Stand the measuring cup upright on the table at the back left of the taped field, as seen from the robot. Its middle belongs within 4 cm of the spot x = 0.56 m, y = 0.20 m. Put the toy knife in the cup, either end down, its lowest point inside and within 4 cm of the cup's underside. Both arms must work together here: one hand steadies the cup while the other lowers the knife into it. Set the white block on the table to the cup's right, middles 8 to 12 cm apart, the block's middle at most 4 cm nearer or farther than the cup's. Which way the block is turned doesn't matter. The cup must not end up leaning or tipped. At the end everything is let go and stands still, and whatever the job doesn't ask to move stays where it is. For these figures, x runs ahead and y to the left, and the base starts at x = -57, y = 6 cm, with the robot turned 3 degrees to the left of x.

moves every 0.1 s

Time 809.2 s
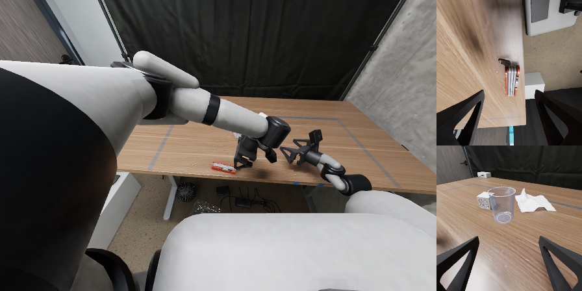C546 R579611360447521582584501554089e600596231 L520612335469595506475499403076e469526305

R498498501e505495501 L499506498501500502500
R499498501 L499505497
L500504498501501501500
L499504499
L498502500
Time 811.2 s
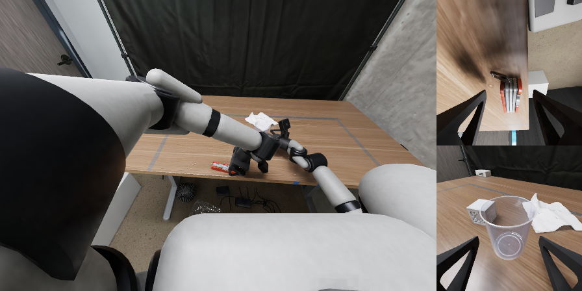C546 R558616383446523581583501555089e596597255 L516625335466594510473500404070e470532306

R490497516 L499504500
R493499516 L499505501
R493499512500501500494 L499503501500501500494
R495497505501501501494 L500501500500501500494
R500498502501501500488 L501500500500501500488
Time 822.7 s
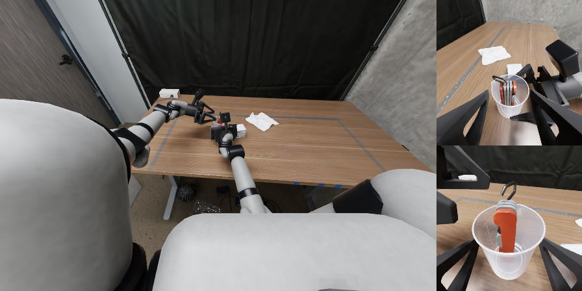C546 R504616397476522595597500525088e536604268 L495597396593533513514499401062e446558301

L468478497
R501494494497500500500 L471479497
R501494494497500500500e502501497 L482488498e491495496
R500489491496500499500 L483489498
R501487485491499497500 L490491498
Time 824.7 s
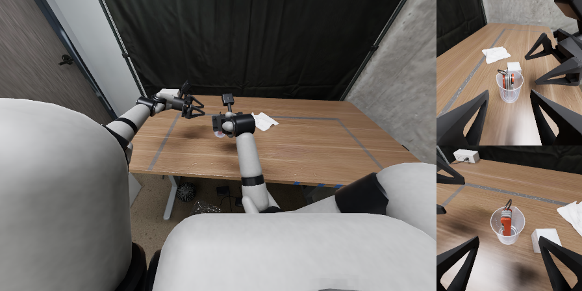C546 R508598384479553582597500524089e536601273 L484589394593534513514500401062e439555298

R498495500
R498495500
R498495501
R499496501
R500498500
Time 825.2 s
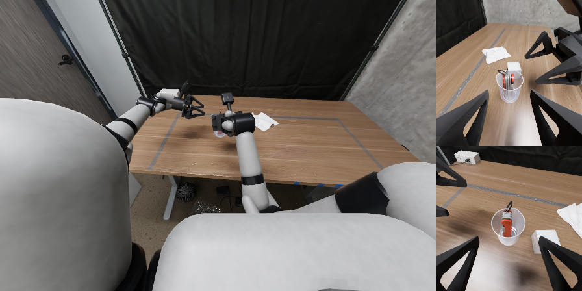C546 R507596384479553582597500524089e536601274 L484589394593534513514500401062e439555298

hold
hold
hold
hold
hold
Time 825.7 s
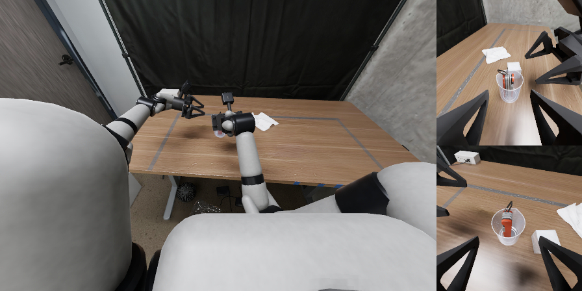C546 R507596384479553582597500524089e536601274 L484589394593534513514500401062e439555298

hold
hold
hold
hold
hold
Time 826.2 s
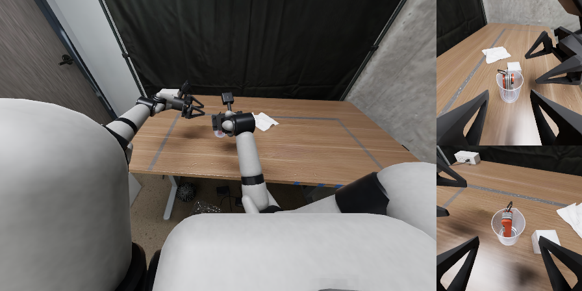C546 R507596384479553582597500524089e536601274 L484589394593534513514500401062e439555298

hold
hold
hold
hold
hold
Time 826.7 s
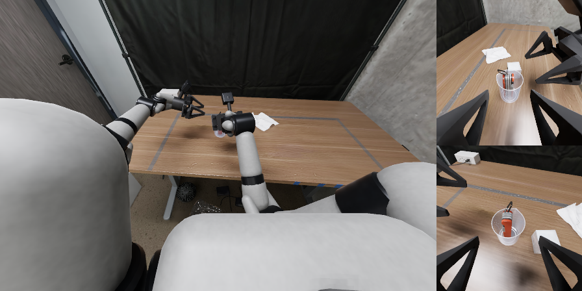C546 R507596384479553582597500524089e536601274 L484589394593534513514500401062e439555298

done
